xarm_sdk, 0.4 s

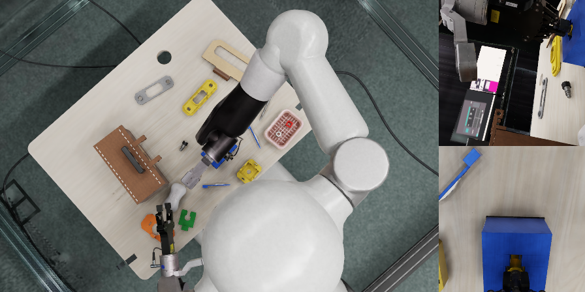R 237 -70 63, 1 1 -100, 99 10 2, 10. L 214 177 107, 81 -59 1, -13 -20 -97, 60. Camera 182 -22 1421, 5 -4 -100, -67 -74 0
right.set_servo_cartesian([236.6, -69.5, 63.0, 179.1, -0.7, 95.8])
right.set_gripper_position(120)
left.set_servo_cartesian([214.3, 177.5, 106.8, -89.4, -13.8, -126.3])
left.set_gripper_position(735)

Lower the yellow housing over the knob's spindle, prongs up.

right.set_servo_cartesian([236.0, -70.6, 74.1, 179.2, -0.7, 95.8])
right.set_gripper_position(293)
left.set_servo_cartesian([214.0, 177.4, 106.8, -89.5, -13.8, -126.3])
left.set_gripper_position(749)
